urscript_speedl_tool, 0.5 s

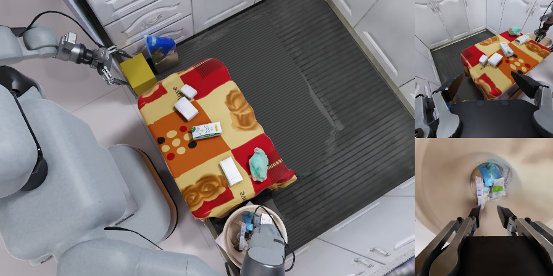R 193 1276 -171, -2 99 -16, 99 -1 -15, 38. L -285 972 460, 78 62 -5, -6 0 -100, 100. Camera 1700, 0 98 21, 100 0 0

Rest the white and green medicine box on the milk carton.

speedl(in_tool([0.044, -0.009, -0.241, 0.02, 0.10, -0.33]), a=5) # right
rq_move(67) # right
speedl(in_tool([0.000, 0.000, 0.000, 0.00, 0.00, 0.00]), a=5) # left
rq_move(0) # left
